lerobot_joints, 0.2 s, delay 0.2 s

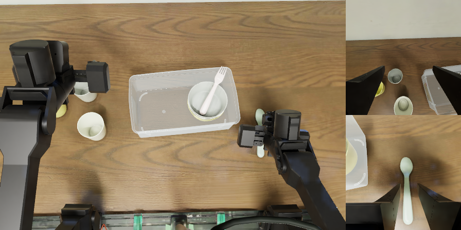R joints 2 63 25 -18 4 6, 263 -257 58, 56 -6 -83, -9 -100 1, 29. L joints 0 69 74 -44 1 1, 349 247 304, 78 -2 -63, -2 -100 0, 86. Camera 31 30 888, 32 -1 -95, 0 -100 1
{"right_j1.pos": 1.8, "right_j2.pos": 62.7, "right_j3.pos": 24.9, "right_j4.pos": -18.2, "right_j5.pos": 4.2, "right_j6.pos": 5.7, "right_grip.pos": 33, "left_j1.pos": -0.4, "left_j2.pos": 68.8, "left_j3.pos": 74.0, "left_j4.pos": -44.2, "left_j5.pos": 0.7, "left_j6.pos": 0.6, "left_grip.pos": 100}

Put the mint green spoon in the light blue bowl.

{"right_j1.pos": 2.3, "right_j2.pos": 66.6, "right_j3.pos": 21.8, "right_j4.pos": -11.3, "right_j5.pos": 4.6, "right_j6.pos": 6.2, "right_grip.pos": 34, "left_j1.pos": -0.4, "left_j2.pos": 68.8, "left_j3.pos": 74.0, "left_j4.pos": -44.2, "left_j5.pos": 0.7, "left_j6.pos": 0.6, "left_grip.pos": 100}
